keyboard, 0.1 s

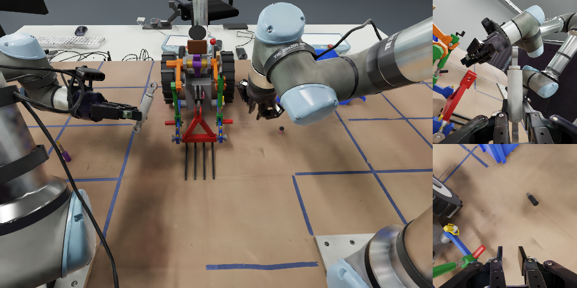R 115 422 558, 4 90 44, 74 27 -62, 25. L -180 375 479, 96 -2 -28, -25 -54 -81, 21. Camera 562, 1 70 71, 100 -1 0

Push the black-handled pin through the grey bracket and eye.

R> d13 f10 w1 i3 q4 l5 x1 L> x21
